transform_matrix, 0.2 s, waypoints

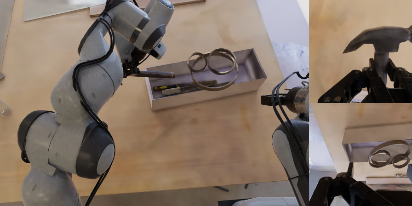R 351 -357 405, 51 -2 -86, 0 100 -2, 88. L 560 150 282, -15 47 -87, 97 25 -4, 24. Camera 13 60 1132, 43 -2 -90, -7 -100 -1
right matrix: -0.861 0.003 0.509 0.351 -0.007 1.000 -0.019 -0.357 -0.509 -0.020 -0.860 0.405; gripper: 0.088
left matrix: -0.199 0.968 -0.154 0.560 0.847 0.249 0.469 0.150 0.492 -0.037 -0.870 0.282; gripper: 0.024

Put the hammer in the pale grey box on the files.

left matrix: -0.235 0.964 -0.124 0.572 0.819 0.265 0.508 0.125 0.523 0.018 -0.852 0.260; gripper: 0.000
